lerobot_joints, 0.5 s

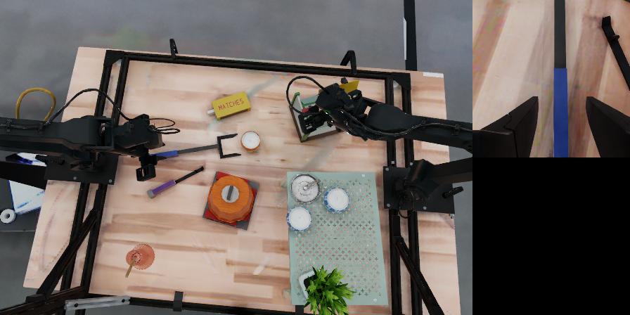R joints -24 81 44 -18 22 29, 198 -177 121, 56 33 -76, -50 86 0, 37. L joints 10 44 15 -28 -2 -3, 42 260 58, 13 -51 -85, -97 -25 0, 36. Camera -200 25 1005, 25 2 -97, 9 -100 1
{"right_j1.pos": -24.5, "right_j2.pos": 80.6, "right_j3.pos": 43.6, "right_j4.pos": -17.9, "right_j5.pos": 21.7, "right_j6.pos": 28.5, "right_grip.pos": 46, "left_j1.pos": 10.3, "left_j2.pos": 43.7, "left_j3.pos": 15.1, "left_j4.pos": -27.6, "left_j5.pos": -2.1, "left_j6.pos": -3.2, "left_grip.pos": 45}

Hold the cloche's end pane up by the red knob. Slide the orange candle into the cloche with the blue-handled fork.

{"right_j1.pos": -24.7, "right_j2.pos": 80.9, "right_j3.pos": 43.4, "right_j4.pos": -17.5, "right_j5.pos": 21.6, "right_j6.pos": 28.3, "right_grip.pos": 45, "left_j1.pos": 9.9, "left_j2.pos": 48.4, "left_j3.pos": 13.2, "left_j4.pos": -20.6, "left_j5.pos": -2.6, "left_j6.pos": -3.8, "left_grip.pos": 45}
